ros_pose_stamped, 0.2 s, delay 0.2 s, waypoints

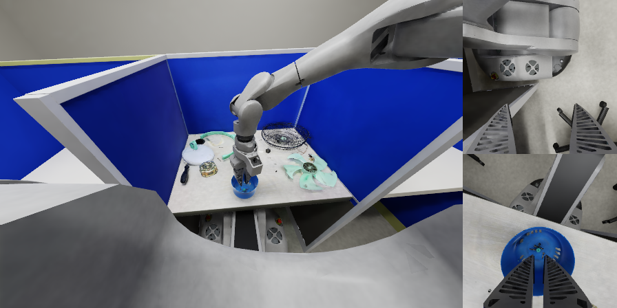R 126 12 65, 0 -1 -100, -43 90 -1, 18. L -179 279 -78, 16 0 -99, -99 0 -16, 119. Base. Head 4 42. Camera -241 28 556, 75 7 -66, 6 -100 -3
right_pose: {position: {x: 0.1262, y: 0.0119, z: 0.0654}, orientation: {x: 0.223, y: -0.975, z: 0.003, w: 0.000}}
right_gripper: {position: 0.0181}
left_pose: {position: {x: -0.1789, y: 0.2790, z: -0.0779}, orientation: {x: -0.704, y: 0.706, z: -0.055, w: 0.058}}
left_gripper: {position: 0.1187}
base: {forward: 0.0000, left: 0.0000, turn_left: 0.000}
head: {pan: 0.075, tilt: 0.730}

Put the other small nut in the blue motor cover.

right_pose: {position: {x: 0.1325, y: 0.0086, z: 0.1056}, orientation: {x: 0.225, y: -0.974, z: 0.001, w: 0.003}}
right_gripper: {position: 0.0185}
left_pose: {position: {x: -0.1787, y: 0.2790, z: -0.0778}, orientation: {x: -0.704, y: 0.706, z: -0.057, w: 0.057}}
head: {pan: 0.075, tilt: 0.727}
